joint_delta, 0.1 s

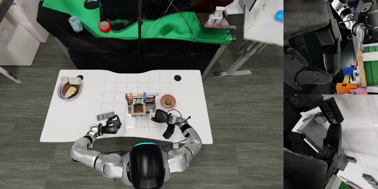R joints -27 -48 45 19 -72 -35 -24, 279 -121 42, 24 -2 -97, 15 99 1, 33, tips -8 66 128, -1 110 126, -44 50 62. L joints -44 72 -97 10 98 59 72, 281 144 190, 91 -42 -4, 40 83 39, 4, tips -14 -80 123, -9 -91 120, -52 -47 58. Camera 1 3 1077, 42 -2 -91, -8 -100 -2

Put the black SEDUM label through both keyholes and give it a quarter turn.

R526457470466593472559487t500500500i500500500 L477530495398483452488502t500499500i500499501
